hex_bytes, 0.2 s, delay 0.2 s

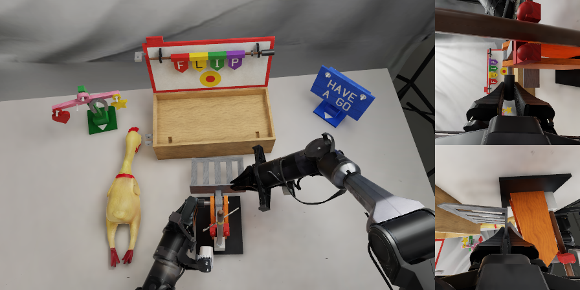R 48 789 265, -80 60 -9, 2 -12 -99, 4. L -56 729 198, 35 17 92, -1 98 -18, 18. Camera 899, 0 90 43, 100 0 0

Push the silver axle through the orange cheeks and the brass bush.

800800800800800800FFF8317F881C800800800FFF
